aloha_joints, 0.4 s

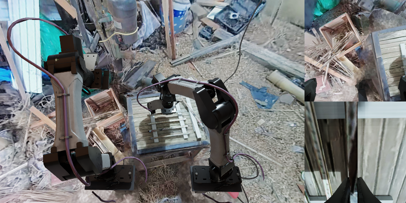R joints 34 116 78 -51 0 -65, 303 -24 41, 1 0 -100, 99 16 1, 7. L joints 12 75 91 -79 6 11, 279 270 315, 46 -1 -89, -1 -100 0, 90. Camera -152 38 869, 53 1 -85, 1 -100 -1
[0.212, 1.310, 1.585, -1.374, 0.104, 0.190, 1.00, 0.600, 2.026, 1.353, -0.891, 0.004, -1.133, 0.08]

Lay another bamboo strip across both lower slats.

[0.212, 1.310, 1.585, -1.374, 0.104, 0.190, 1.00, 0.588, 2.051, 1.332, -0.849, -0.011, -1.155, 0.00]
